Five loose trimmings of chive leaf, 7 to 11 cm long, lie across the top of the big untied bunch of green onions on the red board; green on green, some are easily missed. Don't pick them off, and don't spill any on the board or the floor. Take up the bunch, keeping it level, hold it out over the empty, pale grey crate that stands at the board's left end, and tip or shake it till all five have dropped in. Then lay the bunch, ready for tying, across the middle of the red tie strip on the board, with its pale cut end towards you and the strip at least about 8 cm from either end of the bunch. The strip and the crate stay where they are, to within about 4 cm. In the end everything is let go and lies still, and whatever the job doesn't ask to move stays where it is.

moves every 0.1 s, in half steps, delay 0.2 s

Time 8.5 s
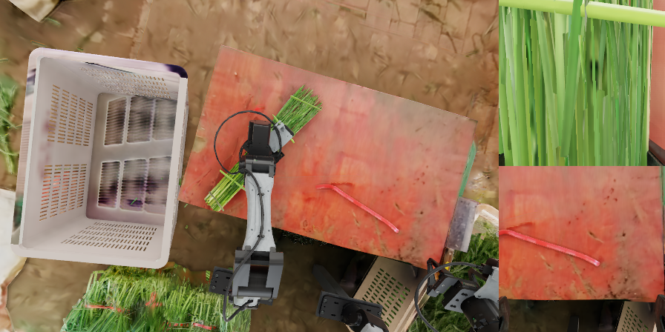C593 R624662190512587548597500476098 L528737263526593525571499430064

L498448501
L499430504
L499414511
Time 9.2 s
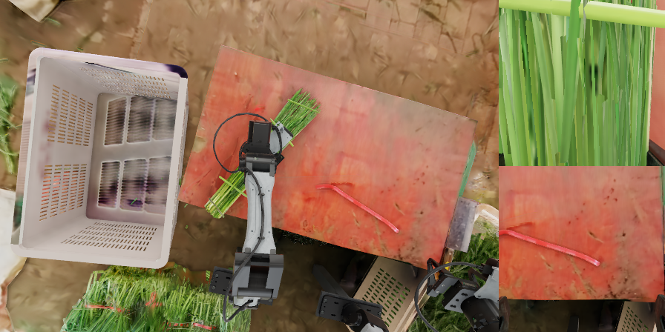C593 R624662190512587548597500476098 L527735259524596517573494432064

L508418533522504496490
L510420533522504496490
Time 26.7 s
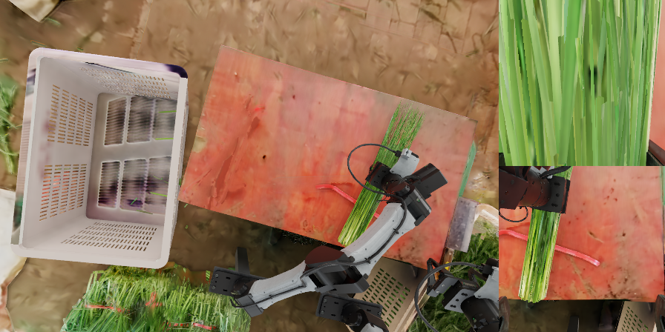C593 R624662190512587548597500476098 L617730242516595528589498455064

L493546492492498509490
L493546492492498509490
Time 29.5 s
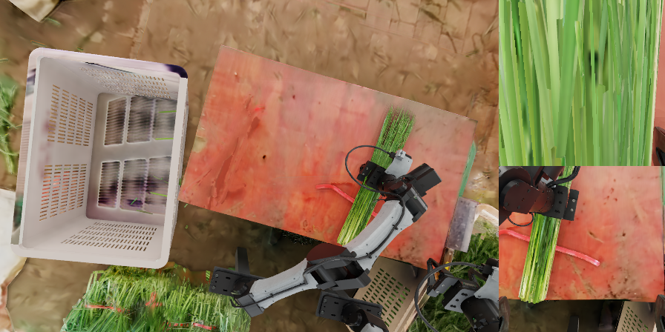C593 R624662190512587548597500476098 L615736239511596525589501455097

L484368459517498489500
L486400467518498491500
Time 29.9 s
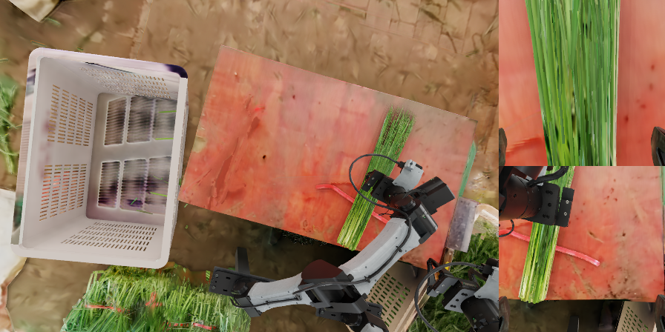C593 R624662190512587548597500476098 L613718233516594530589500454097

L491494498504496501500
L494498502
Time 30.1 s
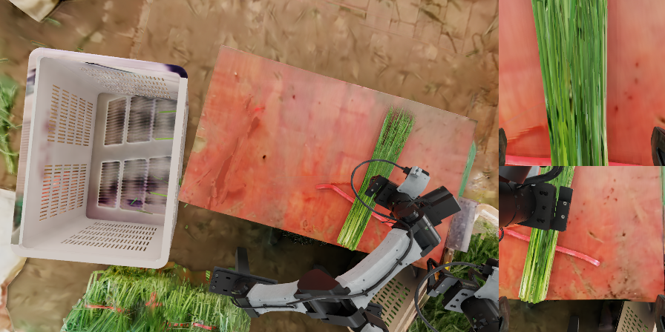C593 R624662190512587548597500476098 L613712231518593533589499454097

L496492501
L496492501
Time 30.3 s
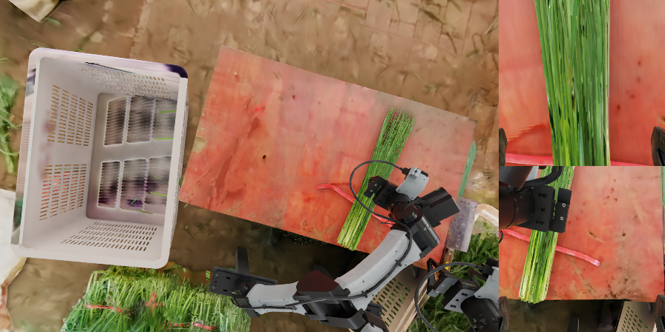C593 R624662190512587548597500476098 L612713231518593533589500454097

L498492501
L498492501
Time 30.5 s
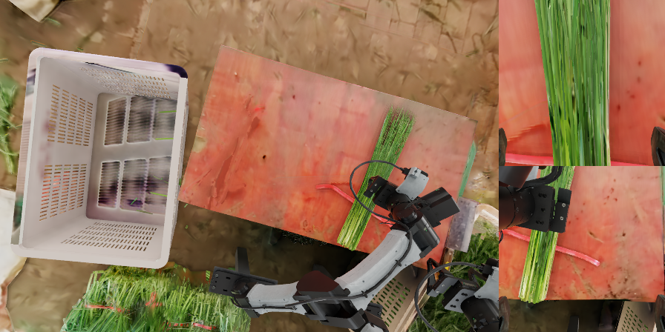C593 R624662190512587548597500476098 L612713231518593533589500454097

L500492500
L500492500
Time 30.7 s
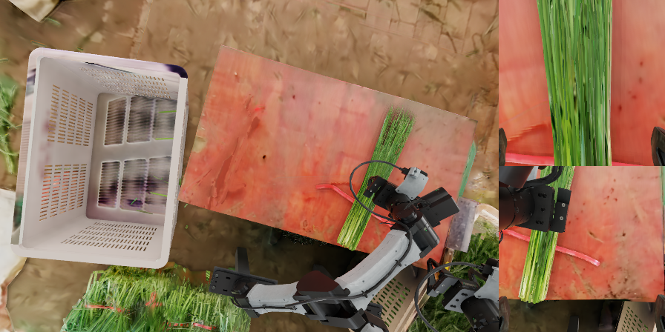C593 R624662190512587548597500476098 L612713231517593534589500455097

L500494500
hold
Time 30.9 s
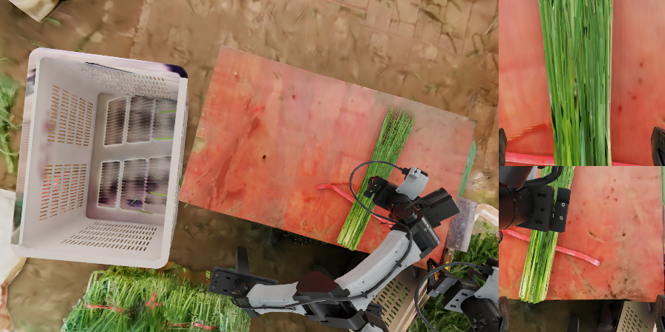C593 R624662190512587548597500476098 L612712231517592534589500455097

hold
hold
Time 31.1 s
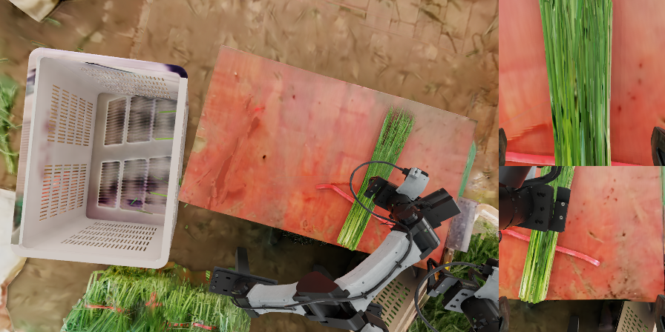C593 R624662190512587548597500476098 L612712232517592535589500455097

hold
hold
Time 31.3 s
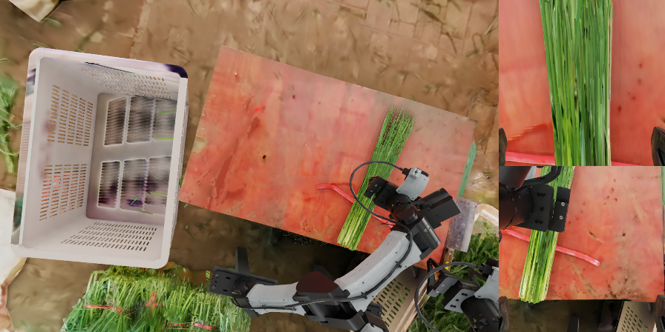C593 R624662190512587548597500476098 L612712232517592535589500455097

hold
hold
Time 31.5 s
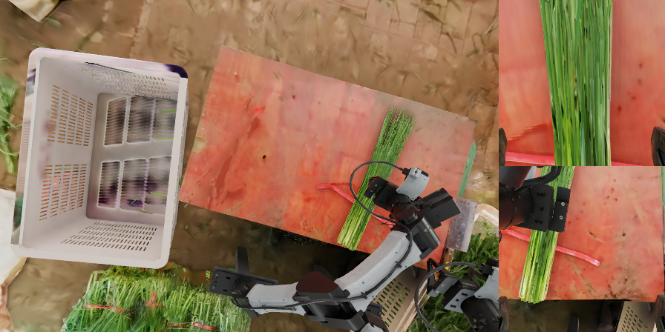C593 R624662190512587548597500476098 L612712232517592535589500455097

hold
hold
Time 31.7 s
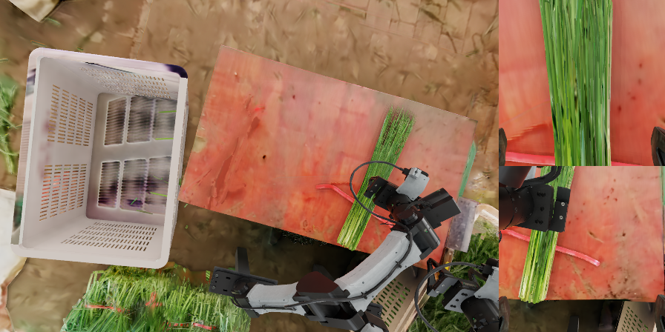C593 R624662190512587548597500476098 L612712232517592535589500455097

hold
hold
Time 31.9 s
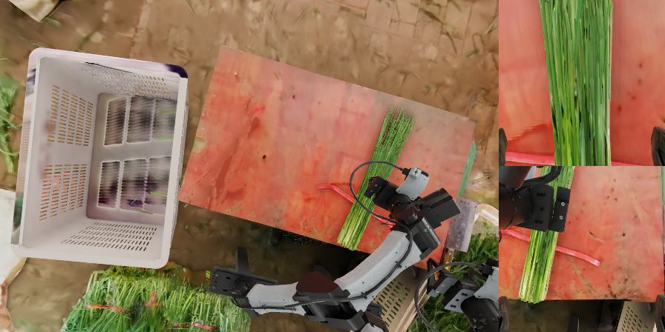C593 R624662190512587548597500476098 L612712232517592535589500455097

hold
hold
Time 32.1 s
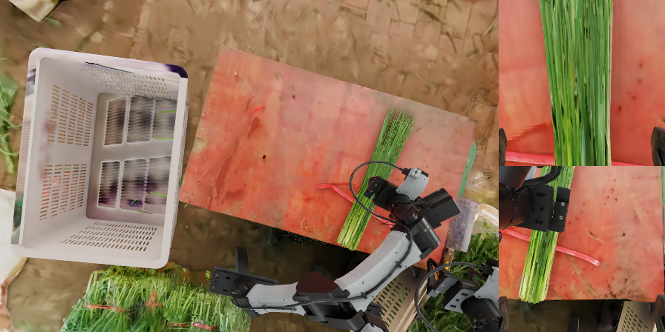C593 R624662190512587548597500476098 L612712231517592535589500455097

done
